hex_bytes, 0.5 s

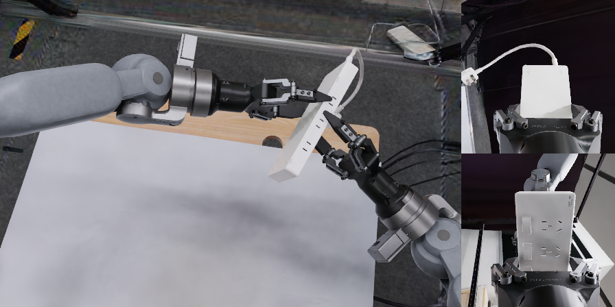R 137 776 387, -70 -29 65, 21 -96 -19, 86. L 145 772 414, 98 21 0, 21 -96 -20, 86. Camera 1130, 0 92 39, 100 0 0

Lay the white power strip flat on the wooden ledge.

8067F47F88008008008E08088098037F0809801005
